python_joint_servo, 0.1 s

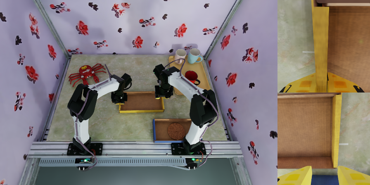R joints 26 102 82 -70 -1 26, 292 -153 107, 0 3 -100, 1 -100 -3, 31. L joints -33 112 78 -58 -1 -35, 292 114 28, -2 4 -100, 3 -100 -4, 8. Camera -174 2 949, 51 -1 -86, -1 -100 1
right.servo_j([0.459, 1.777, 1.439, -1.217, -0.025, 0.450])
right.gripper.move(0.031)
left.servo_j([-0.582, 1.961, 1.366, -1.009, -0.021, -0.612])
left.gripper.move(0.008)

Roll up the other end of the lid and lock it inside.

right.servo_j([0.552, 1.629, 1.321, -1.291, -0.034, 0.536])
right.gripper.move(0.032)
left.servo_j([-0.512, 1.793, 1.265, -1.055, -0.012, -0.525])
left.gripper.move(0.000)
